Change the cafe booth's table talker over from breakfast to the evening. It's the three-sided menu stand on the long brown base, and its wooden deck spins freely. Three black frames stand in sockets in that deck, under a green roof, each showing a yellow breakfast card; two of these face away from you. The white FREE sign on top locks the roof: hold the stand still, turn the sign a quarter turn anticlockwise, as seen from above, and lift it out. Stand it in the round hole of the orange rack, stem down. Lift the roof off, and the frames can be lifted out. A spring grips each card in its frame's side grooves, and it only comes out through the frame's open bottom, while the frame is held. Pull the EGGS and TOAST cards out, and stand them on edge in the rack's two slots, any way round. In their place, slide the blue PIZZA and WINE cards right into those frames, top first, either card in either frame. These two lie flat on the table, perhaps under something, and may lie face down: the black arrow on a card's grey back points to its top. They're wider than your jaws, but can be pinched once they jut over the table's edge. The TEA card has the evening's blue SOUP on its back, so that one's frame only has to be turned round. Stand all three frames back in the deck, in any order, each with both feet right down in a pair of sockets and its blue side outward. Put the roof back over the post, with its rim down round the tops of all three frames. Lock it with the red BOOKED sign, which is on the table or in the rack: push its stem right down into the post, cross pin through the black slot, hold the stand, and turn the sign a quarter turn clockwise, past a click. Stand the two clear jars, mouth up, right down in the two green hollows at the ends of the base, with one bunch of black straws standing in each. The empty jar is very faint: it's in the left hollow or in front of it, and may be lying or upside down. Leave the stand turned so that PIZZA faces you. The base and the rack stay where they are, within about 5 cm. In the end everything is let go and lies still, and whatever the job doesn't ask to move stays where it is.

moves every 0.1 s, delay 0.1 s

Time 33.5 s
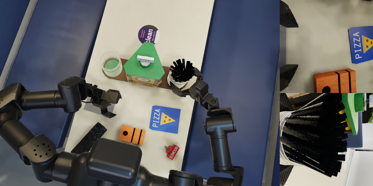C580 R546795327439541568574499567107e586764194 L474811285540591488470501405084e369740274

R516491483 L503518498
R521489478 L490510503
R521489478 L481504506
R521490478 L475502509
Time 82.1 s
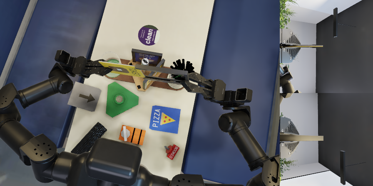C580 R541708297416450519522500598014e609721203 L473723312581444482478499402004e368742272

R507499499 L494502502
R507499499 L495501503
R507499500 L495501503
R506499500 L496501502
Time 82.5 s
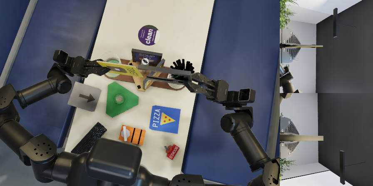C580 R543708297416450519522500598014e609721202 L471723313581444482478499402004e367741271

R504499500 L497501501
R502500500
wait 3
L503500493502505506496
L506501485504511512496
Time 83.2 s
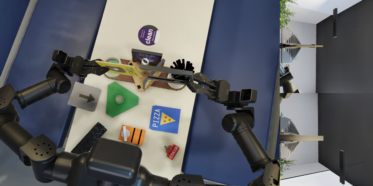C580 R544707297415450519522500598014e609720202 L471725312583447480475499403004e366740271

L507498481506513513496
L507497480506512512496
L507498480507512512496
L507498480508513512496
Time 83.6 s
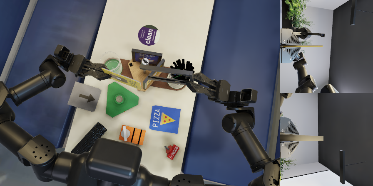C580 R544707297416450519522500598014e609720202 L474725304585466461458500409004e365734272

L507497480509513512496
L507497481510512511496
L507497481510512510496
L508498480510513510496
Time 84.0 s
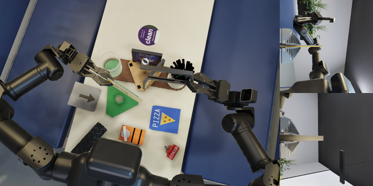C580 R544707297416450519522501598014e609720202 L476726297582484444444502417004e366730275

L508497481510513510496
L507497481511512511496
L507498481511512510496
L507498480511513509496
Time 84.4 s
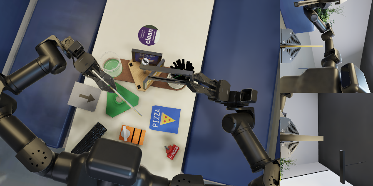C580 R544707297416450519522501598014e609720202 L478726289571505430430503429004e370726280

L508499480511513509496
L507498480512513509496
L507498480513513508496
L507498480513513508496
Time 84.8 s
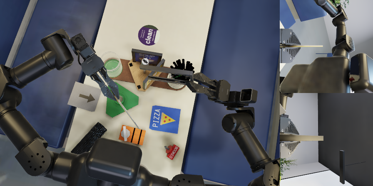C580 R544707297416450519522501598014e609720202 L481726281555526421417503444004e377721286

L507499480513513507496
L507500479514513506496
L507501479514513506496
L507500480514513506496
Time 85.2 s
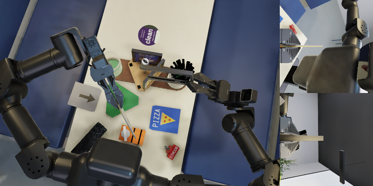C580 R544707297416450519522501598014e609720202 L484726272535548420407504463004e386713292

L507501481514513505496
L506501481514513504496
L506503480514513504496e522473506
L506504481515513504496e523470504
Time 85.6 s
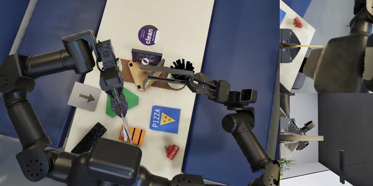C580 R544707297416450519522501598014e609720202 L486727264517565426402504481004e396706296

L506510482516512504496
L506514481515513503496
L506522481514513503496
L506528481514513502496
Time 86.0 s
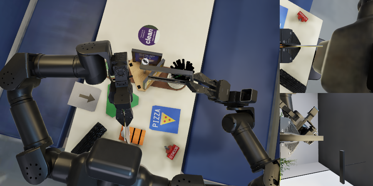C580 R544707297416450519522501598014e609720202 L489731258504578438400503497004e404698297

L505533483512511501496e519485500
L503535486510509500496e515487499
L502535490510508501496
L502535489509508501496
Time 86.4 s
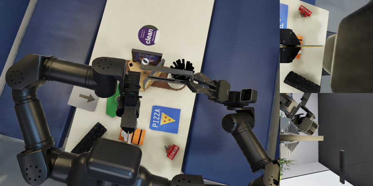C580 R544707297416450519522501598014e609720202 L491746252495588454401502513004e412694298

L502535489507507500496
L501535490506506500496
L501533491505505500496
L500529493504504500496
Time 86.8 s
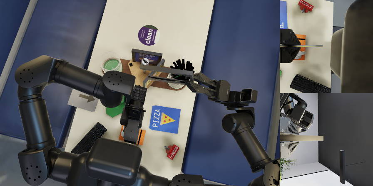C580 R544707297416450519522501598014e609720202 L493759248493593463402501522004e418695298

L500524495503503501496
L500518496502502501496
L499515498
L499513499
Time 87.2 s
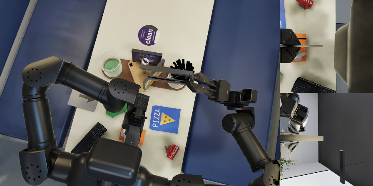C580 R544707297416450519522501598014e609720202 L493767247492594466403500524004e421697299

L499512499
L500510499
L499509499
L500509499
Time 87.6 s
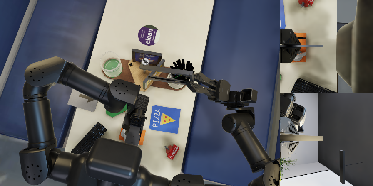C580 R544707297416450519522501598014e609720202 L493770247492594466403500524004e421698299

L500509499
L499508499
L499505499
L500502499
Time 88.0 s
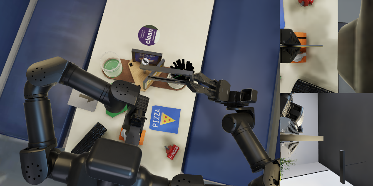C580 R544707297416450519522501598014e609720202 L493772247491594466403500524004e422700299

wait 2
L499504501
L499507502
L499506502
L500505502
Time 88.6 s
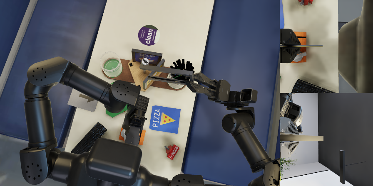C580 R544707297416450519522501598014e609720202 L492774247491594466403500525004e422700299

L500506501
L500507501
L500507501
L500504500
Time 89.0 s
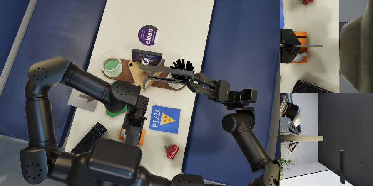C580 R544707297416450519522501598014e609720202 L492776248491594466403500525004e422701300

hold
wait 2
L500504500
L500507500
L500505500
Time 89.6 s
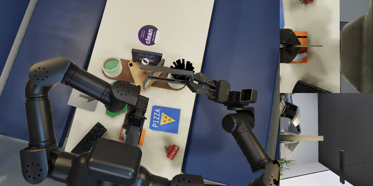C580 R544707297416450519522501598014e609720202 L492777248491594466403500525004e422702300

L500505500
L500507501
L500505500
hold
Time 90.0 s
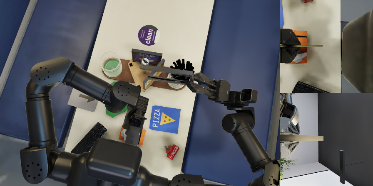C580 R544707297416450519522501598014e609720202 L492780248491594466403500525004e422703300

hold
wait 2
L500500500501500500514
L500500500501501500512
L500500500500501500510
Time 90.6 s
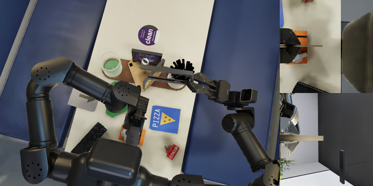C580 R544707297416450519522501598014e609720202 L492780248491594466403500525008e422703300

hold
hold
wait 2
L500485504
L501470508
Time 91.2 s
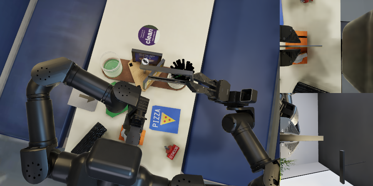C580 R544707297416450519522501598014e609720202 L492778248490593466403499526014e420702300

L494472518501501494515
L483482524502503490515
L482490519501503492511
L481498516501504492500
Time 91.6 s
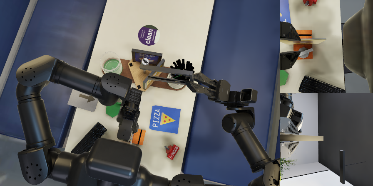C580 R544707297416450519522501598014e609720202 L487770255498594467404508528028e409701298

L476504519501505490500
L472506520500505489500
L482505512500503493500
L482505512500503493500
